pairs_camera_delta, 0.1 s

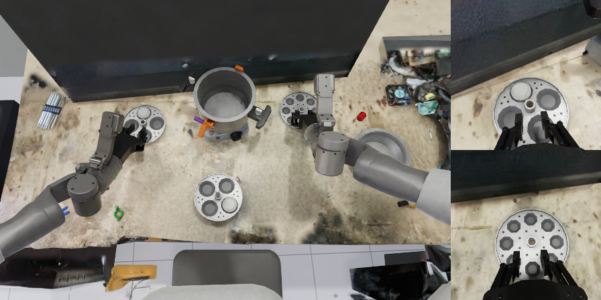R 216 -100 888, 0 -42 91, 100 0 0, 29. L -241 -56 880, 24 -61 76, 96 26 -9, 27. Camera 849, 0 -34 -94

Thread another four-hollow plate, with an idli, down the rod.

R: position x=+4 y=-3 z=+2 rotation rx=-0.1 ry=+0.5 rz=+0.7 grip=-1 | L: rotation rx=+0.0 ry=+0.0 rz=-0.1 grip=-1
